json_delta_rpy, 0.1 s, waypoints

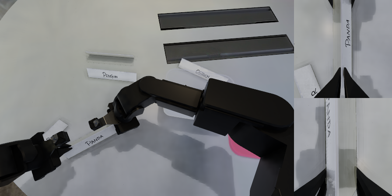R 390 94 22, -19 35 -92, 89 46 -1, 43. L 312 233 72, 26 -37 -89, -88 -48 -6, 5. Camera 271 2 562, 39 -2 -92, -1 -100 2

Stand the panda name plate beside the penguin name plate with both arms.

{"right": {"position": {"x": 1.8, "y": -0.2, "z": 8.2}, "rotation": {"roll": 0.1, "pitch": -0.3, "yaw": -0.1}, "grip": 0.00}, "left": {"position": {"x": 1.3, "y": 0.3, "z": -2.0}, "rotation": {"roll": 0.0, "pitch": -0.6, "yaw": -0.2}, "grip": 0.54}}
